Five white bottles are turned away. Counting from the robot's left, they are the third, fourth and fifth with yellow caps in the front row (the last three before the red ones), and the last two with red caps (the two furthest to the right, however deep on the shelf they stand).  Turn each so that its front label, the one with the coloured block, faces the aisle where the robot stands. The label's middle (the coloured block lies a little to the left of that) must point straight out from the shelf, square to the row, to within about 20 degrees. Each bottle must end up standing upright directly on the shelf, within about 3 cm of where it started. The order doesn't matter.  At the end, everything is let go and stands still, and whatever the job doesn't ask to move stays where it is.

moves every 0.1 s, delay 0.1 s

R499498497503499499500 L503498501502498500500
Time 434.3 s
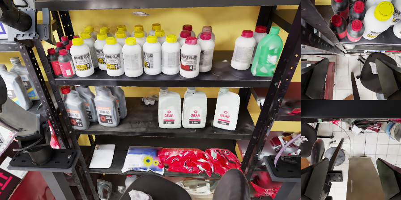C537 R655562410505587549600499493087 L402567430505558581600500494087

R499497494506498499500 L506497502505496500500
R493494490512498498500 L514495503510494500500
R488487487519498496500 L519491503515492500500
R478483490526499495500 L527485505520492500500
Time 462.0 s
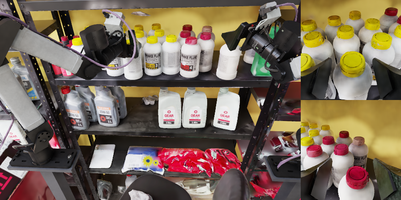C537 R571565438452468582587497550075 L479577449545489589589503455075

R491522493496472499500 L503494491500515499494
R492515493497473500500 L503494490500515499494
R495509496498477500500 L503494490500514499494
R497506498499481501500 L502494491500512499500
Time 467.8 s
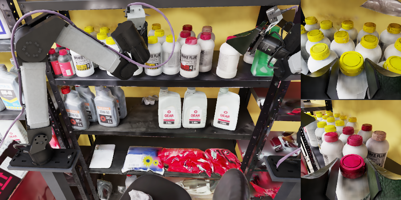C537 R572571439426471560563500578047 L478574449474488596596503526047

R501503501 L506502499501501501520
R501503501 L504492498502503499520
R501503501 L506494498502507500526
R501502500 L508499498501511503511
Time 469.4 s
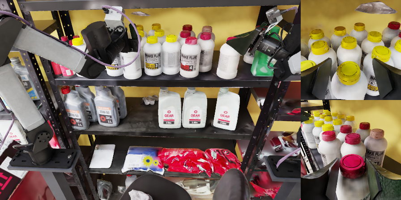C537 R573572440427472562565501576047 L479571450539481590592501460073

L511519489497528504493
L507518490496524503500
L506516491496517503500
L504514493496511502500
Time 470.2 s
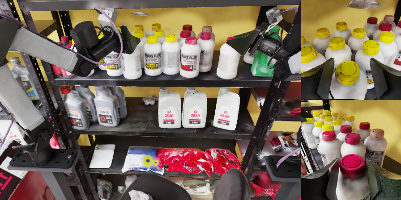C537 R573572440427472562565501576047 L480572449560481577579503439066

L498514497496501502500
L498514498496501502500
L498514498496500502500
L498514498496500502500
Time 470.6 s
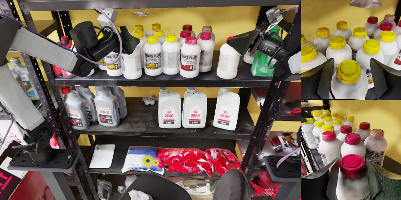C537 R573572440427472562565501576047 L480573449561482577579502439066

L498511498496500502500
L498507499497500501500
L499503499
L500502500
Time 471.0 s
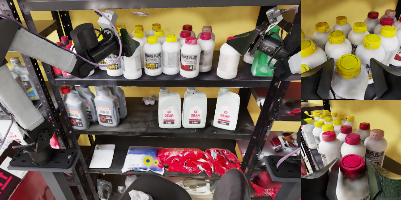C537 R573572440427472562565501576047 L480575449561485578579501439066

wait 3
R501500502501501500490
R501499504502503501490
R502498510503508502490
R504497515505512503490
R504495520507516504490
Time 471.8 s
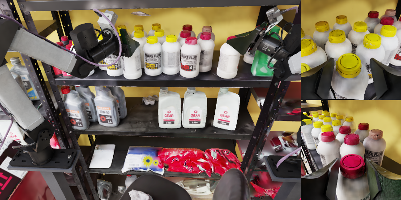C537 R573572441430471565568501574047 L479575449561485578579501439066

R505495524508519504490
R508498528507521504490
R510502532505522503490
R512500532504523502490
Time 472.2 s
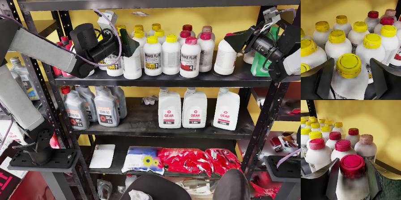C537 R573572446442467574578502562047 L479575449561485578579501439066

R512495532505523501490
R512491532506522500490
R511490534506522500490
R511489534505521500490
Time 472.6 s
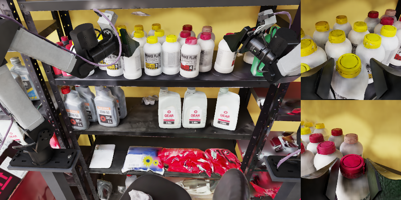C537 R576572453458466584589501545047 L479575449561485578579501439066

R510489532505521500490
R510489531505521499490
R509489531505520499490
R509489530505520499490
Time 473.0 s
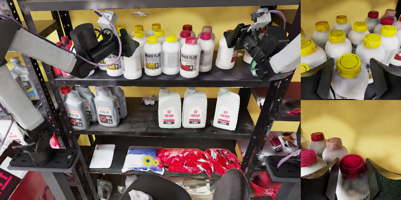C537 R579572461476466591597501526047 L479575449561485578579501439066

R508489529505520499490
R507490529505519499490
R507490528505519499490
R506490528504518499490
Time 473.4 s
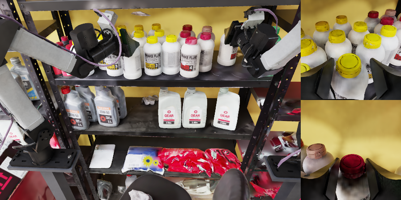C537 R582572468495466594600500505047 L479575449561485578579501439066

R506491527504518499490
R505491527504518498490
R503493527504517498490
R503495527503517498490
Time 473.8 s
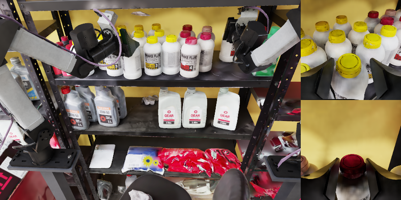C537 R586571476515465593599500484047 L479575449561485578579501439066

R502495526502516497490
R499498526501514497490
R497500525499512498490
R493503523498508498490
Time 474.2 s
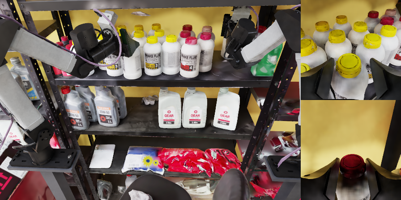C537 R590570482533465588594501465047 L480576449561485578579501439066

R490504521498505498490
R487507518496501498490
R485508517494498498490
R488523514489498497490
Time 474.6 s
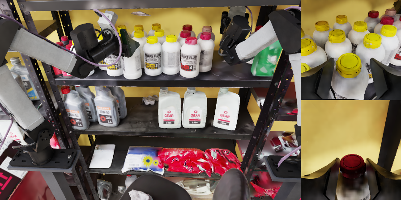C537 R591571485542469585590501456047 L480576449561485578579501439066

R491533512487500496490
R492534511488500497490
R489534511489498496490
R488536512488497495490
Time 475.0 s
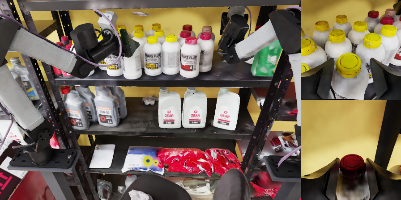C537 R592573485546473585588501453047 L480576449561485578579501439066

R487535512488496494490
R486535513488496494490
R487519512494495495519
R488502512499494497519
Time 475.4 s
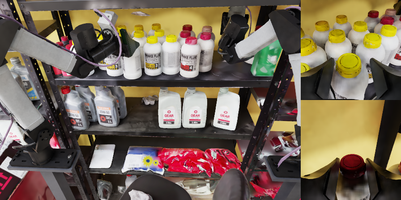C537 R593573485546473584588501452050 L480576449561485578579501439066

R490502513499494497516
R493508514497494496500
R493509514497494496500
R491509514497493496500
R491509514497493495500
R491509514497493495500
R491509514497493495500
R491509514497493496500
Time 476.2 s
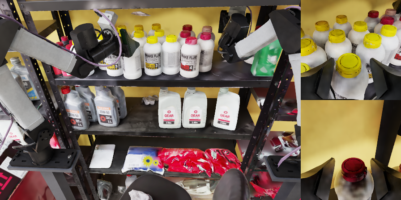C537 R593571485546471584588503453065 L480576449561485578579501439066

R491508513497494496500
R492509512497495496500
R493509509496496497500
R495509505496497497500
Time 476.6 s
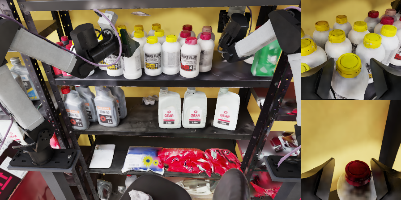C537 R592571487543470585590502456065 L480576449561485578579501439066

R495510503496498498500
R496509501497499498500
R496509501497499499500
R496509500497500499500
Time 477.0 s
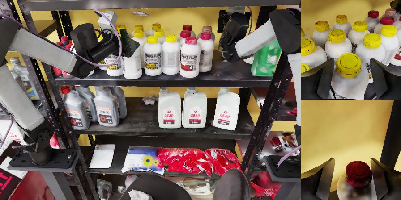C537 R591571488541471586590500457066 L480576449561485578579501439066

R497509500497500499500
R499509500
R499508500
R499508500
R500508500
R499508500
R499507500
R500507500
R500506500
R500505500
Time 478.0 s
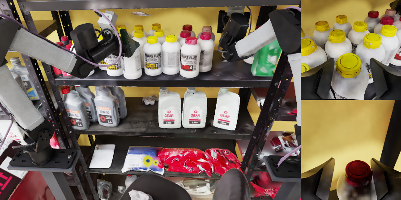C537 R591572488541471587590499457066 L480576449561485578579501439066

R500504500
R500503499
R500502499
hold
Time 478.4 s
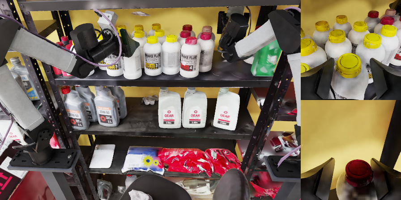C537 R591573488541472587590499457066 L480576449561485578579501439066

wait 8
L497499502
L495499503
L495499503500500500464
L497499502500501500464
L499499500500502500478
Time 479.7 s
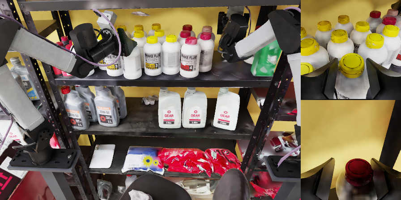C537 R592573488541472587590499457066 L479576450560485578579501439047

L499499500500501500483
L499499500500501500483
L499499500500501500483
L499492500502501499490
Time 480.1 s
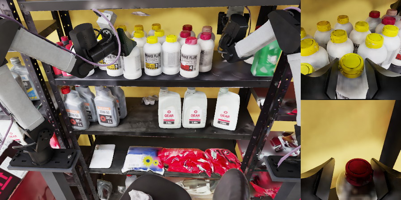C537 R591573488541472587590499457066 L479576450561485578579501438047

L499486500504500497490
L497472500507495495490
L496459500509491492490
L494447499510485490490
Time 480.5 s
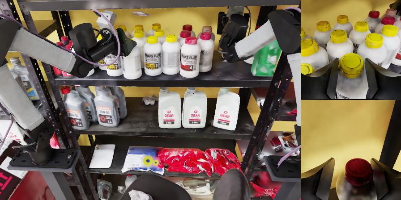C537 R591573488541472587590499457066 L479576450561485578579501439047

L490436500512479487490
L488434500512475487490
L486432500512472485490
L486434501512470485490
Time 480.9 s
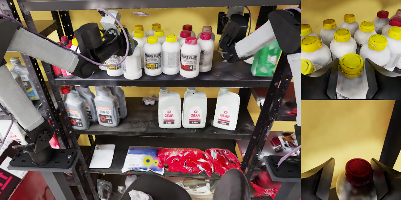C537 R591573488541472587590499457066 L479575449546487588589502454047

L487437502511469485490
L488445501510470485490
L488450499509470486490
L487451496510470485490
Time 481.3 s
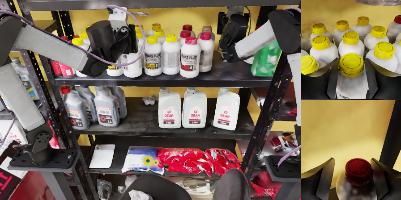C537 R591573488541472587590499457066 L479574450522488597597505478047

L488450494510471485490
L490451493510473485490
L491453493510476485490
L494459493509480486490
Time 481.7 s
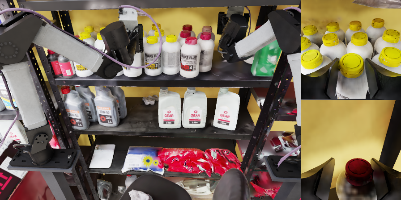C537 R591573488541472587590499457066 L479572450497485599600506504047

L497465492509484486490
R500498498501499500500 L500481493506490490490
R500497495502499500500 L504495495503494494490
R499496491503498500500 L504502496501497498490
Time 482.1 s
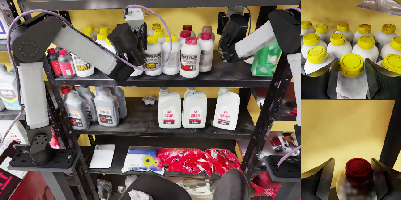C537 R591574488541472587590499457066 L478574449482484597598504519047

R499494487504498499500 L505504497500499500490
R498494481504497499500 L504494496501501499519
R497493477503496498500 L503491496501502500520
R496492474502497499500 L505493496501506501526
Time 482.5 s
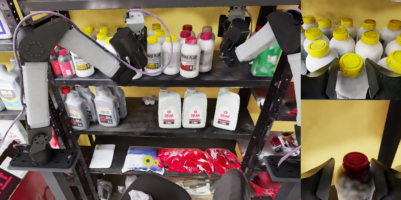C537 R591576483540470586591500458066 L477575449479484596598502522065

R495489474503497499500 L507496497500509502511
R498486472503499500500 L508498497500517503506
R500484470504502501500 L509502497499522504500
R507481468503507501500 L509502497499526504500
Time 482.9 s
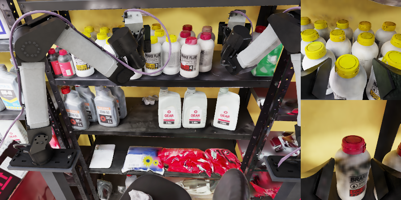C537 R588581476536473589592496461066 L479574449489483598599501511075

R515477467504512502500 L509503499499527504500
R523475469503517503500 L510505497498528504500
R527475471503520503500 L512507494497529504500
R528478476501522504500 L513507492497530504500
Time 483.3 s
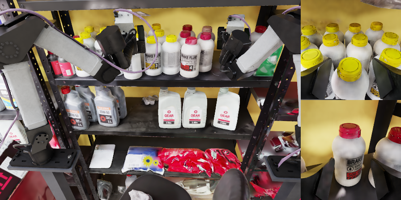C537 R589582469545475586588495453066 L478573450511482598599501489075

R528480479500523504500 L513507491497530504500
R528481483499523504494 L513508490497530504500
R527479487500523504494 L513509489497530504500
R525478491500522505494 L513509487498530503490
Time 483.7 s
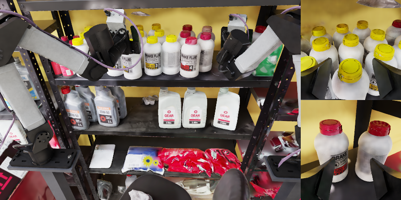C537 R595582464561479576577495437061 L479573450535482592594501465075

R522483494499520504500 L512509486498530503490
R520489496498517503500 L509509486498527502494
R518493498498515503500 L506507488498523502500
R515492499499511502500 L503505489498516502500
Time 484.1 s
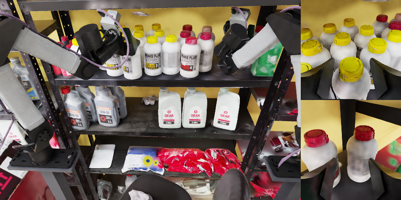C537 R598580463573483566567497426059 L479575450555483582583502445066

R512490500500508501500 L501504491498510501500
R510489501501505501500 L499504493498505501500
R508489502501504500500 L498504494497503501500
R508489502501504500500 L498504494498502501500
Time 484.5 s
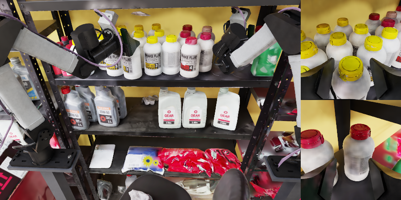C537 R599580462575484564564498423059 L480575450560483578579502439066

R508489502501503500500 L498504494498501501500
R508490502501503500500 L498503494
R508490502 L498503494
R507491502 L498503494
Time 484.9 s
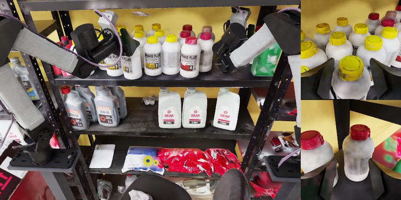C537 R599579462576484563564499423059 L480575450561483578579502439066

R507493501 L498503495
R506496500 L499502497
R503497500 L500503498
R500497500 L501503499
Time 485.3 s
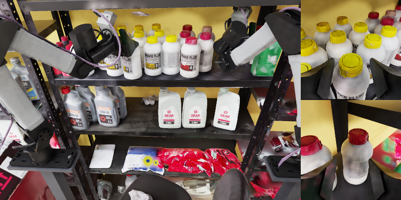C537 R600578463577483561562498422059 L479575449561484578579502439066

R500498500
hold
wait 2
R502498500500501500495
R505498500499502500495
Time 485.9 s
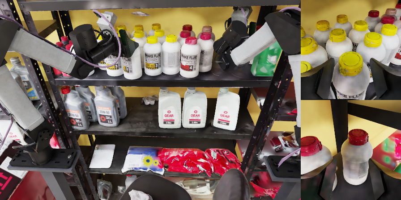C537 R600578463577483561562498422058 L479576449561485578579502439066

R509497502499503500500
R512497503499504500500
R513497506499504499500
R512498508499503498500
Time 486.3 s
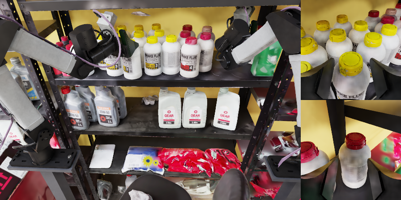C537 R604576463580483558559501419054 L479576449561485578579502439066

R510501509499502497500
R509504511498501496500
R508503512499500496500
R507502512500498496500
